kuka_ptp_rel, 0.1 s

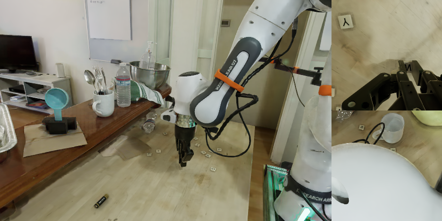R joints 0 0 0 -155 -2 155 -38, 401 -5 35, -1 -1 -100, -62 78 0, 17. Camera 223 634 518, 35 -86 -38, -92 -39 5

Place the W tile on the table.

PTP_REL {A1 -0.01, A2 -0.56, A3 0.08, A4 -0.76, A5 -0.07, A6 0.25, A7 4.03}
GRIP(0.0)
